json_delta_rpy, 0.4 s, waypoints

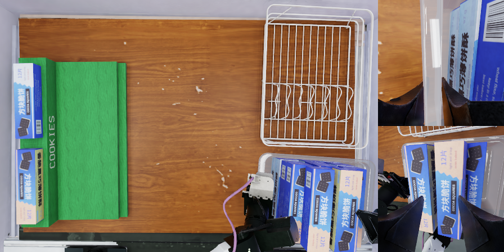R 255 -407 316, 57 23 -79, -6 -95 -32, 50. L 241 -210 96, 54 -27 -80, -6 -96 28, 17. Camera 452 8 971, -2 0 -100, 2 -100 0

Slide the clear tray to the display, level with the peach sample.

{"right": {"position": {"x": -0.1, "y": -0.2, "z": -0.2}, "rotation": {"roll": -0.1, "pitch": 0.1, "yaw": -0.1}}, "left": {"position": {"x": 10.6, "y": 45.8, "z": 39.5}, "rotation": {"roll": -3.7, "pitch": -4.0, "yaw": 1.8}, "grip": 0.00}}
